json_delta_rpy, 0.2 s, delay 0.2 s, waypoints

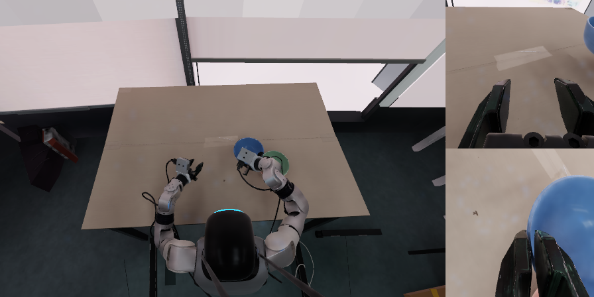R 355 -77 133, 45 48 -75, 85 -48 20, 4. L 368 118 117, 81 -51 -30, -47 -86 19, 40. Camera -31 33 975, 47 -3 -88, -4 -100 1

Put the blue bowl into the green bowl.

{"right": {"position": {"x": 0.3, "y": -4.5, "z": 16.3}, "rotation": {"roll": 0.7, "pitch": -1.4, "yaw": -0.7}, "grip": 0.00}, "left": {"position": {"x": -0.2, "y": -0.6, "z": 0.1}, "rotation": {"roll": 0.2, "pitch": 1.0, "yaw": -0.1}, "grip": 0.51}}
